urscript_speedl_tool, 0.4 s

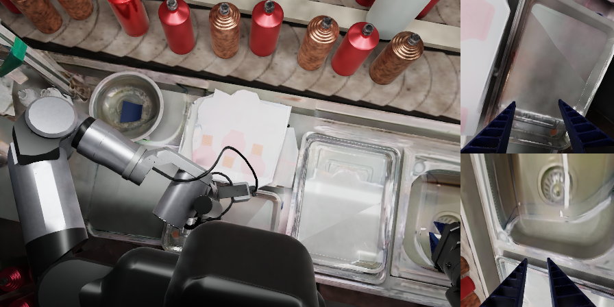R 515 981 5, 19 87 45, -20 49 -85, 30. L -40 1001 61, 21 98 -4, 19 -8 -98, 65. Camera 1076, 0 98 20, 100 0 0

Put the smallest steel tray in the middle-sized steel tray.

speedl(in_tool([0.000, 0.000, 0.000, 0.00, 0.00, 0.00]), a=5) # right
rq_move(182) # right
speedl(in_tool([-0.124, -0.010, 0.009, 0.01, -0.07, 0.43]), a=5) # left
rq_move(94) # left
